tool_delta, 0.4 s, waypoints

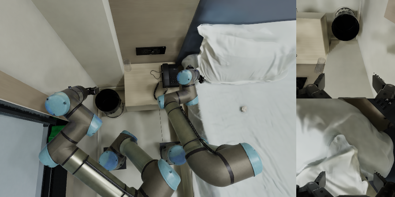R 381 943 478, 54 71 45, -64 0 77, 88. L -296 766 284, -5 86 50, -100 -1 -9, 87. Camera 1568, 3 96 29, 100 -3 0

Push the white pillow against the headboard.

R490492506500500500500
